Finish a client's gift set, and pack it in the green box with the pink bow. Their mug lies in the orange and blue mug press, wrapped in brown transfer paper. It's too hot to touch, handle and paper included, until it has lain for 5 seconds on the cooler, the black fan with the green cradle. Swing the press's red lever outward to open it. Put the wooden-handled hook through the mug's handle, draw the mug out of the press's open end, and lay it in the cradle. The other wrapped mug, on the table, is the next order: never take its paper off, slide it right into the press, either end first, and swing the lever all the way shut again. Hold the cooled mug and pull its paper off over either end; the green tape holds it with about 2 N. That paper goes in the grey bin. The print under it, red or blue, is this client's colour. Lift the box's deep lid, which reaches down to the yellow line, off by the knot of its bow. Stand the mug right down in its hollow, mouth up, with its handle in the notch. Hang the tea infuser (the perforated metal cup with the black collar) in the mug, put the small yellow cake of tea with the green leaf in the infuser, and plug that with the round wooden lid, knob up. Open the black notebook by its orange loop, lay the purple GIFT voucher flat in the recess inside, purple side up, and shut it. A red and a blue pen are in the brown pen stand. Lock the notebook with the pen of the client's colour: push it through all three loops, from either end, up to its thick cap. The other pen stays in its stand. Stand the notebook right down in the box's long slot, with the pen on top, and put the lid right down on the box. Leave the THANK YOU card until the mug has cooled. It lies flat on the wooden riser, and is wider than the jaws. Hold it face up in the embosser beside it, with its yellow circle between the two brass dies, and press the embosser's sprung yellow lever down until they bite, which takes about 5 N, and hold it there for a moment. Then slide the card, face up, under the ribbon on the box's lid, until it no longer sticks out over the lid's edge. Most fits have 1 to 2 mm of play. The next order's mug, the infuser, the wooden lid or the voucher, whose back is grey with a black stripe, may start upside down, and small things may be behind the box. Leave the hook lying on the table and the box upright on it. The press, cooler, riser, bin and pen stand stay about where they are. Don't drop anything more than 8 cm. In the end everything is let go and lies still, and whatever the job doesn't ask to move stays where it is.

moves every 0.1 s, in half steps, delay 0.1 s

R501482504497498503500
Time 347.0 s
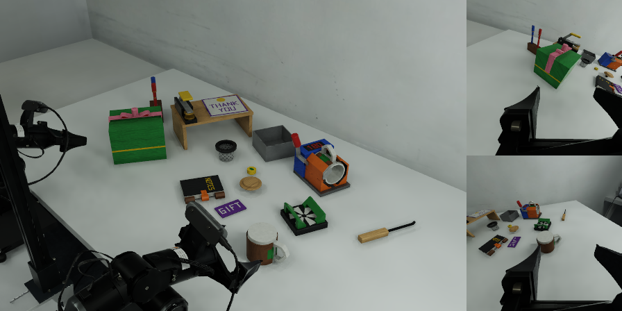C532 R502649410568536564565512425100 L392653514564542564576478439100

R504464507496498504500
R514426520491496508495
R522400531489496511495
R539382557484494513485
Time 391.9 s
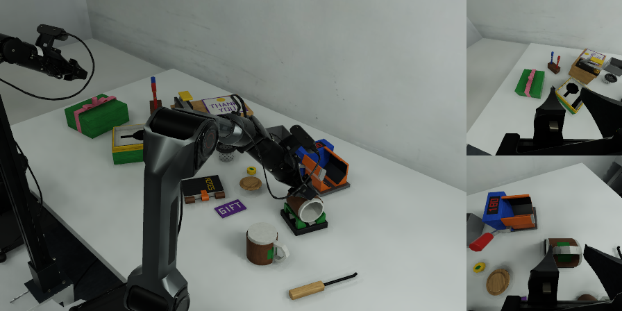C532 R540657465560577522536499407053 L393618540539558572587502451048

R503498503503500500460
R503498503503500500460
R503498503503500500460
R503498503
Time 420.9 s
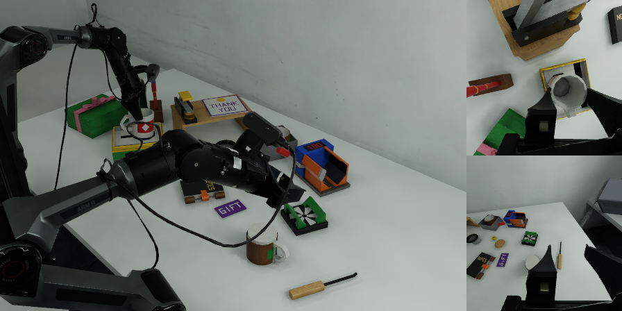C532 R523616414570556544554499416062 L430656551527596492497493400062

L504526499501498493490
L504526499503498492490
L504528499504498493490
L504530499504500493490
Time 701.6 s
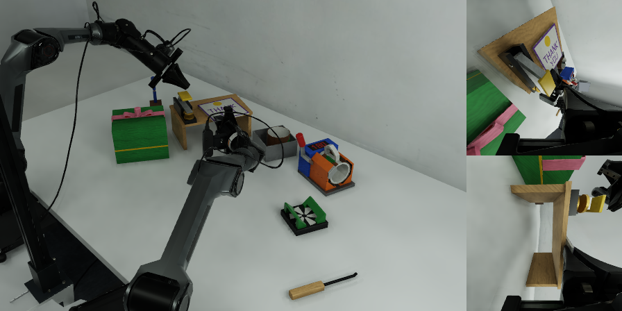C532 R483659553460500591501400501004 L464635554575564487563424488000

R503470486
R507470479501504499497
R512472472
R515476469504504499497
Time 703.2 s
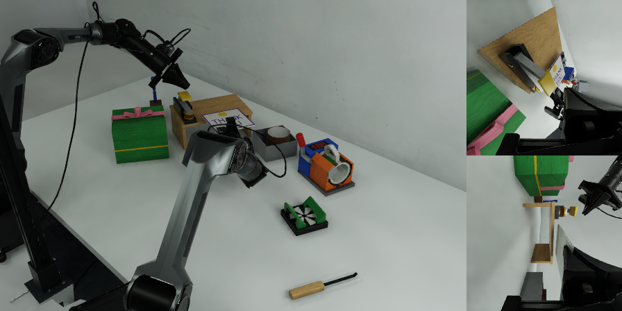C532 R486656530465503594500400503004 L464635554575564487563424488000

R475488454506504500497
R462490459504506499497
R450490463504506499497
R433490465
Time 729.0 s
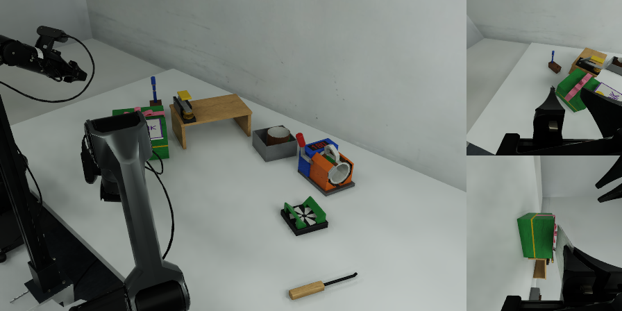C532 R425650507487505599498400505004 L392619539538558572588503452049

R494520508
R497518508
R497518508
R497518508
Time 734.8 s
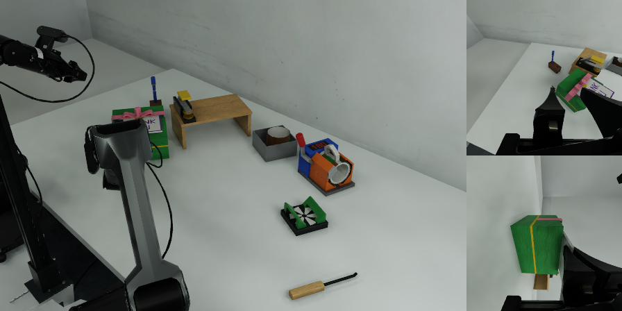C532 R422653522487505599499400505004 L392619539538558572588503452049

R493502521506500500497
R491502520507500501497
R490500521507500501497
R491500514
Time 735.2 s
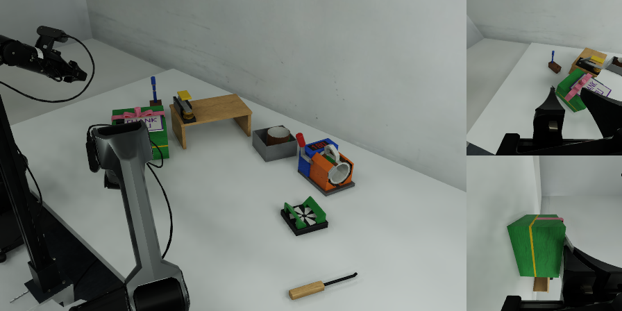C532 R422653525488503599500400503004 L392619539538558572588503452049

R491500508
R491500506
R491498506
R490498504
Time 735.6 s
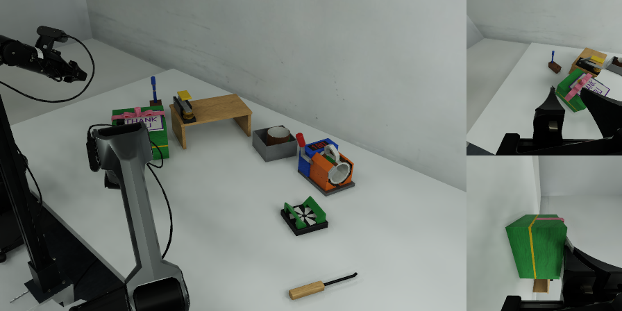C532 R422654526488502599500400502004 L392619539538558572588503452049

R493500501
R493498501
R494498500
R494498500
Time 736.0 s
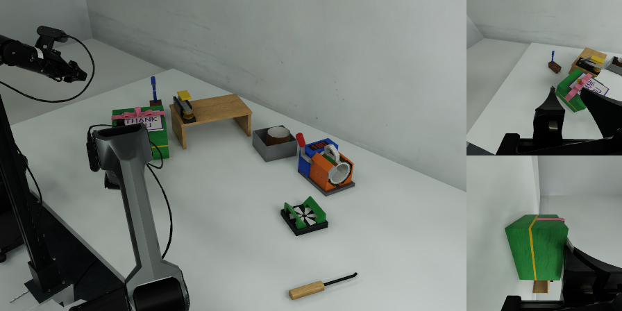C532 R422654526488501599500400501004 L392619539538558572588503452049

R496498499
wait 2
R499498499500498500540
R500498500500498500540
R500492500501500499540
R500476500507500499540
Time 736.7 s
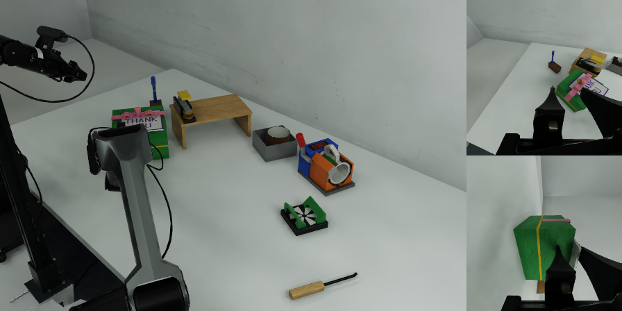C532 R422657526487505599501400505040 L392619539538558572588503452049

R500474500509500497540
R501476501507500499536
R501478501507500499520
R500482500504500499508
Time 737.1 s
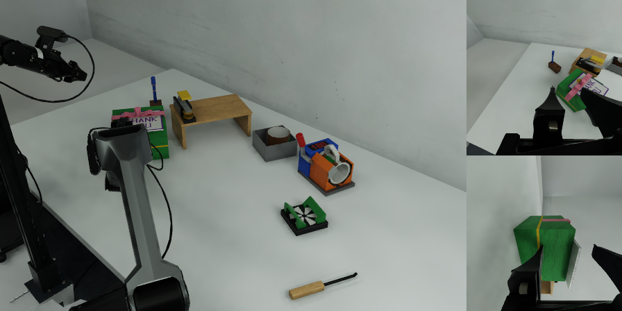C532 R422657526487504599500400504094 L392619539538558572588503452049

R500486500
R500492500
hold
hold
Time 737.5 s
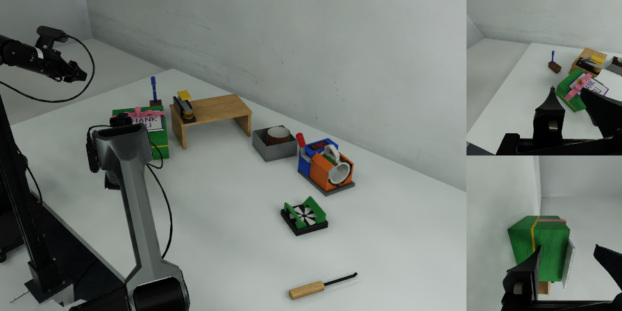C532 R422655526487502599499400502098 L392619539538558572588503452049

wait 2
R510502493492500500500
R521504485483498497500
R527512485473496495500
R533520490468494495500
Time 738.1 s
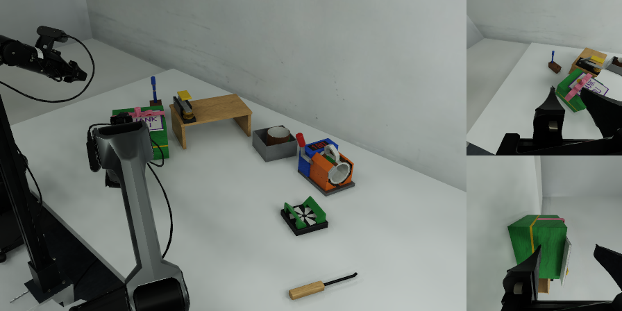C532 R423654525487506599498400506098 L392619539538558572588503452049

R531528498465494495500
R528532500465494495500
R524534502469494497500
R521528504473496498500
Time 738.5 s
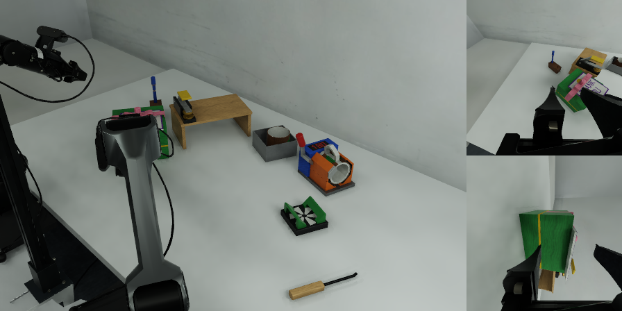C532 R428657524484524596494403523098 L392619539538558572588503452049

R518520507477498500500
R515516510480498500500
R514516509482498501500
R514518509483498500500
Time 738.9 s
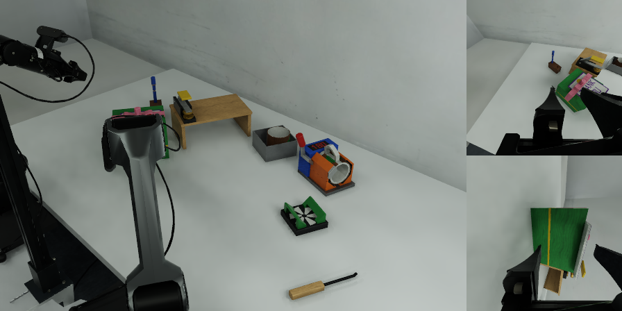C532 R431660524482535592492406534098 L392619539538558572588503452049

R511512506487498501500
R507508504493500501500
R503506503
R503502503
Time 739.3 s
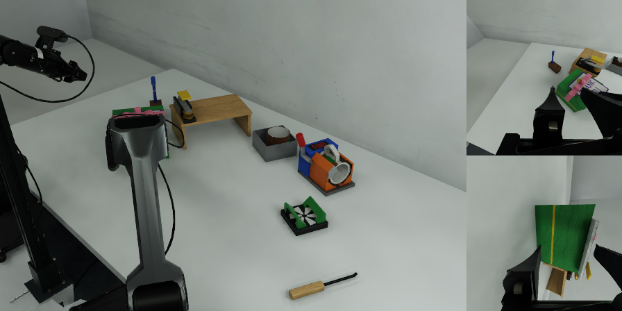C532 R432662525481540590491408539098 L392619539538558572588503452049

R503502503
R503502503
R503502503
R503502503
R501504501
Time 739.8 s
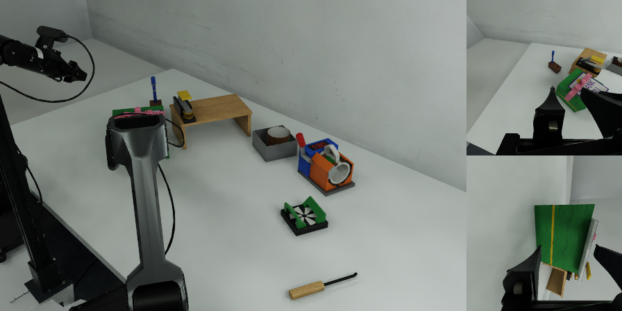C532 R432662525481540590491408539098 L392619539538558572588503452049

R501504501
R500504500
R500504500
hold
R500514500
R499526499497502500500
R500530497494502500500
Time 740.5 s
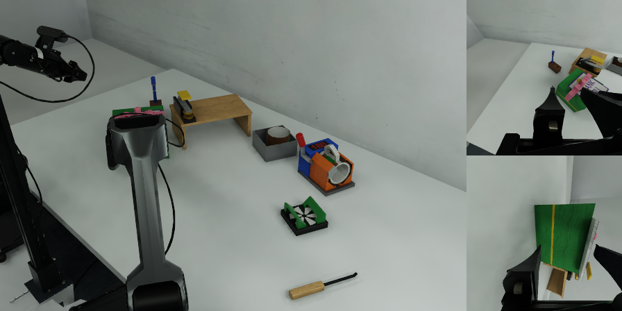C532 R432663525482541589492409540098 L392619539538558572588503452049

R499530496
R497526494497498497500
R497534491494498497500
R496534490494498497500
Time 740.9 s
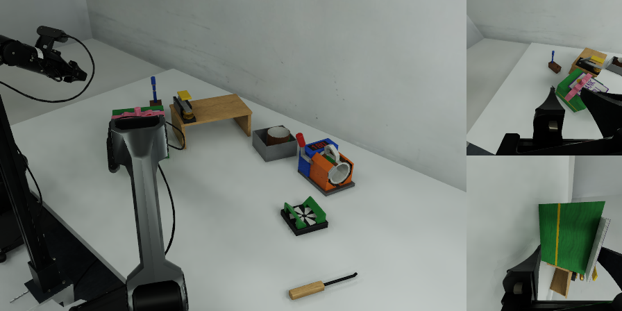C532 R433665525482542589493409541098 L392619539538558572588503452049

R496532490494498497500
R496532493493498499500
R496532496492498497500
R496532499492498497500
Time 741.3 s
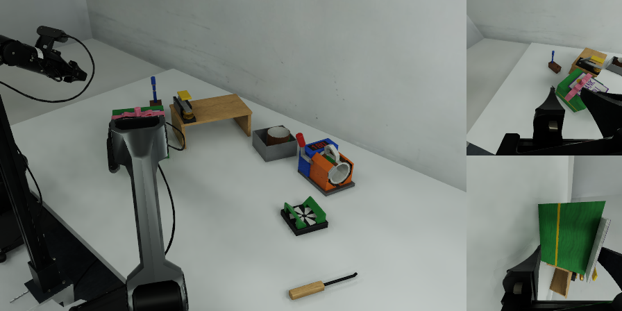C532 R433665526482541590493409540098 L392619539538558572588503452049

R496532499492498497500
R496532499492498497500
R496532499492498497500
R496532499492498497500
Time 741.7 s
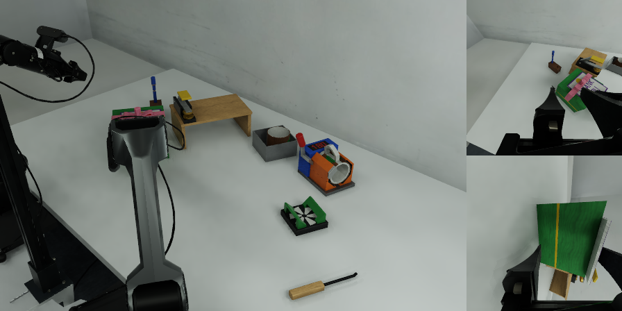C532 R432665527482540590493409540098 L392619539538558572588503452049

R496532499492498497500
R496534499490498496500
R496534499490498496500
R496532499490498496500
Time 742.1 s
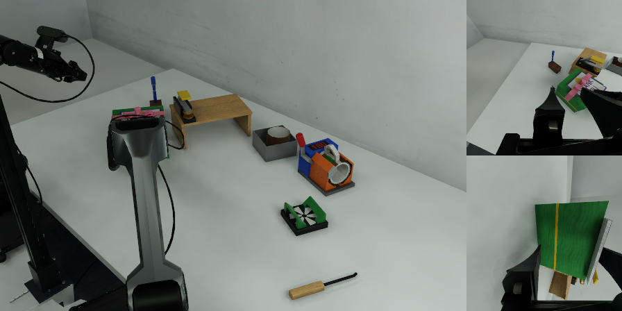C532 R432665529482540590493408540099 L392619539538558572588503452049

R496532499490498496500
R497534500490498496500
R497534500492498494500
R497534497493498496500
